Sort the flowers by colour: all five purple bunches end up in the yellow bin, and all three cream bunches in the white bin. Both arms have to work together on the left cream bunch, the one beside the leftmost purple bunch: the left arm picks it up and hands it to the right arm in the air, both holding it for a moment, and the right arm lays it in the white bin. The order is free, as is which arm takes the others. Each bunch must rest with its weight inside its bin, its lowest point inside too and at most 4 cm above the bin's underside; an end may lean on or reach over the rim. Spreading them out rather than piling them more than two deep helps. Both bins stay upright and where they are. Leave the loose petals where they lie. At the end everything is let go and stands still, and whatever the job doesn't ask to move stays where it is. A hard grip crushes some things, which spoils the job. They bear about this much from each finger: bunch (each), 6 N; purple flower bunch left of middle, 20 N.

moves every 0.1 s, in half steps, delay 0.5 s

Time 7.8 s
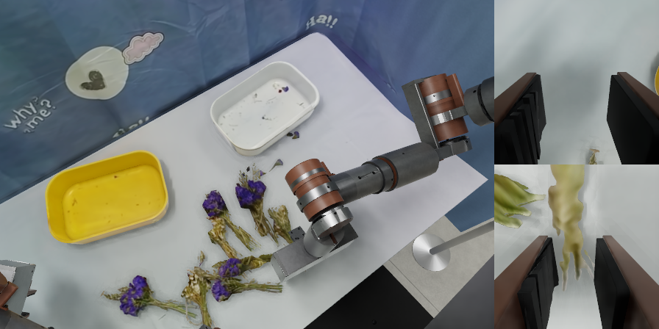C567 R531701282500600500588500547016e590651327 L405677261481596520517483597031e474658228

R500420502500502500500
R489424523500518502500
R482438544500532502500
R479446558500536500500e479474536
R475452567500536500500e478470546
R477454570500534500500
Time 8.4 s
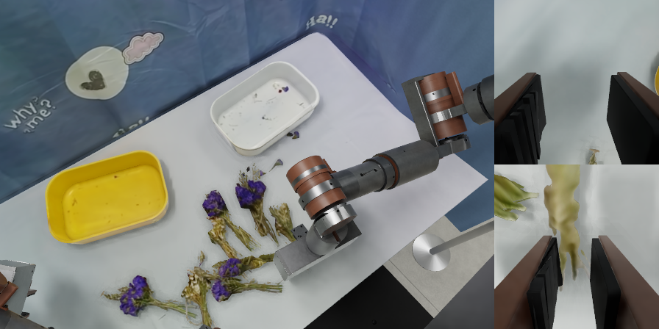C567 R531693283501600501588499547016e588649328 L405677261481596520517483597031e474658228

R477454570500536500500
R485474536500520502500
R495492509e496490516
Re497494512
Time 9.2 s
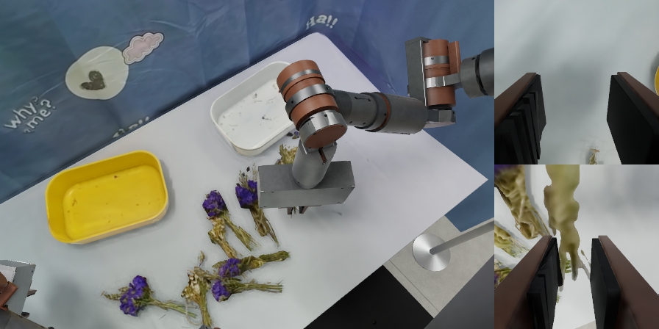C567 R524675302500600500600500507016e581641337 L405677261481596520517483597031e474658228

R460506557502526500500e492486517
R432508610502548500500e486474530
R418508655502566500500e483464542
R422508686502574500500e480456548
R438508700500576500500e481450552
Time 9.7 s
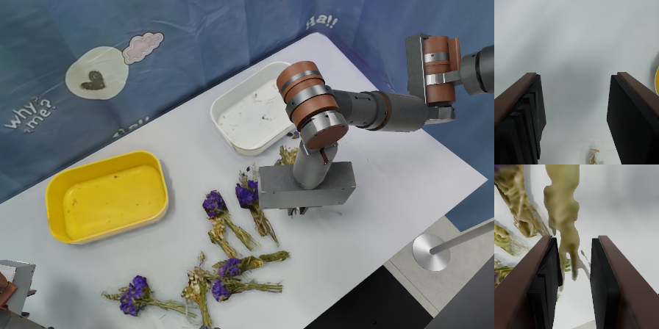C567 R523675303500600500600500505016e581640339 L405677261481596520517483597031e474658228

R460504688500572500500e484450550
R481504667498564500500e488452547
R495502622498546502500e493464537
R499500574498528500500e495476522
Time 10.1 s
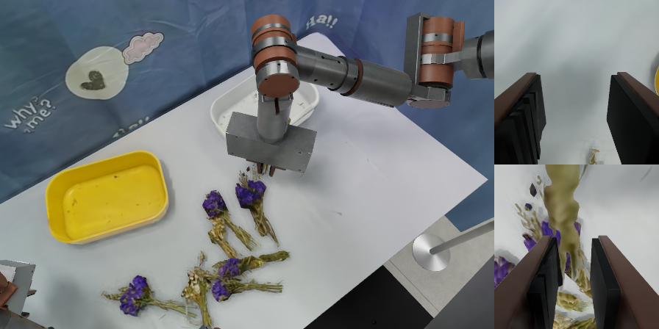C567 R507678334501600502592500460016e578633346 L405677261481596520517483597031e474658228

R501498526498510500500e497488508
R499498504
hold
hold
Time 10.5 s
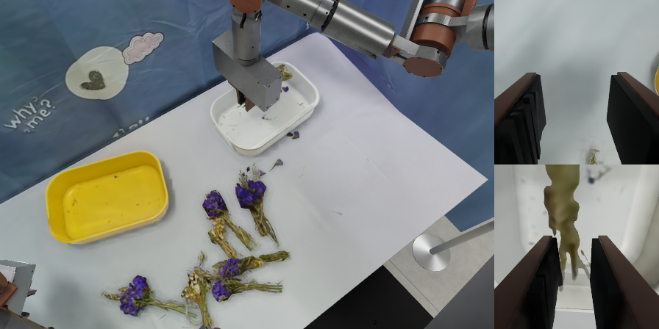C567 R501680370501600500563500422016e575625355 L405677261481596520517483597031e474658228

hold
R498524502e501504496
R496580501e505518489
R502622498e508526483
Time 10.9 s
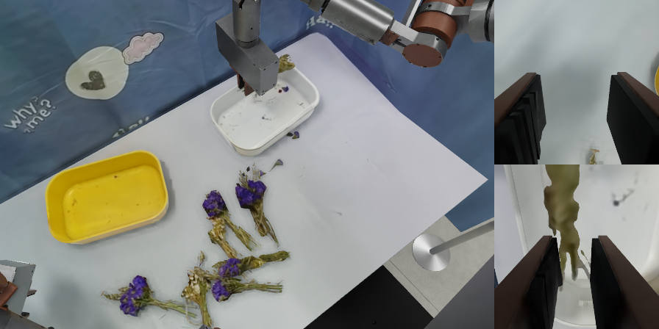C567 R501679374501600500560499420016e575623357 L405677261481596520517483597031e474658228

R509600495e508522487
R504542497e503510494
R502508498
hold
hold
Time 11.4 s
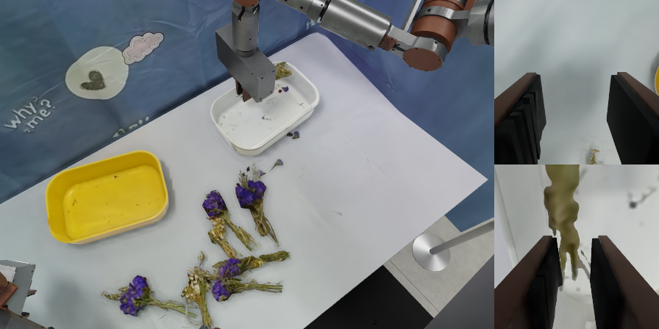C567 R500694375500600500559500419016e575625355 L405677261481596520517483597031e474658228

hold
hold
R500500500500500500516
R500498500500500500516
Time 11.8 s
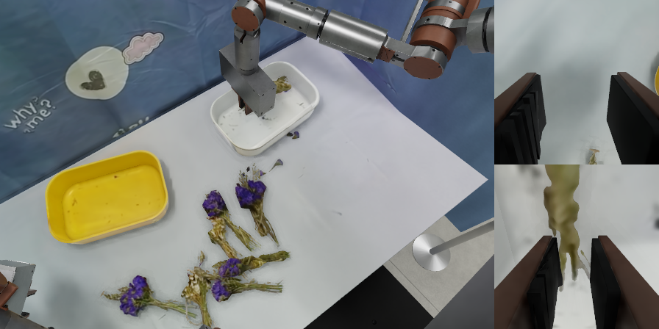C567 R501700374501600500559499419016e576627354 L405677261481596520517483597031e474658228

R500452500
R500406500
R521410497
R541426493
R554444489
R568456485
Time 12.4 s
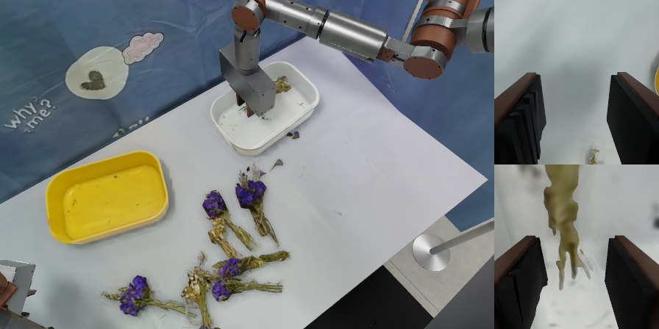C567 R502696373502600499560498420031e577627355 L405677261481596520517483597031e474658228

R568456485
R566456486
R570458485
R568458485
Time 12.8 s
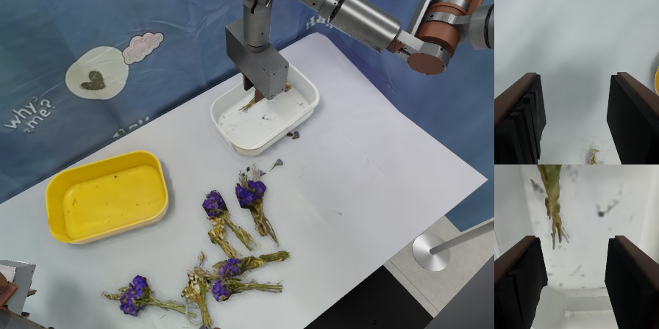C567 R508678371501600499559499420031e581630358 L405677261481596520517483597031e474658228

R539476493
R508496499e509498511
Re505496509
hold
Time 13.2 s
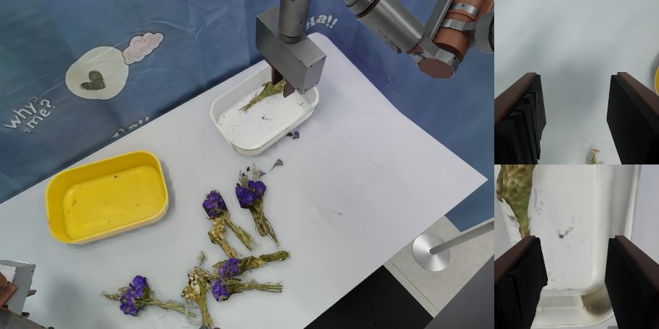C567 R524669368501600500560499420031e588636361 L405677261481596520517483597031e474658228

hold
hold
L508502501e502502496
L531508508496504498500e509508489
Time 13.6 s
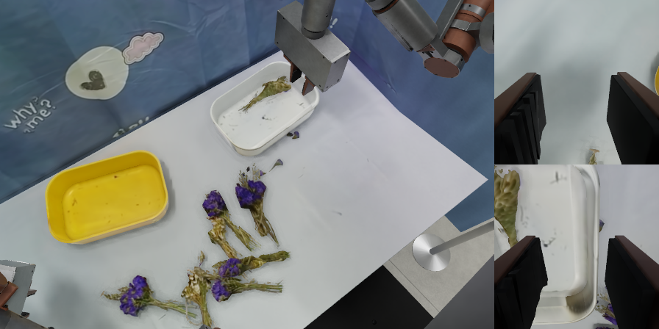C567 R529666367501600499560499420031e591638363 L405677261481596520517483597031e474658228

L560516516493508495500e517514480
L588524519491510493500e526520471
L611530518487512490500e533522466
L627532512485512488500e537522462
L639532503487514488500e542522459
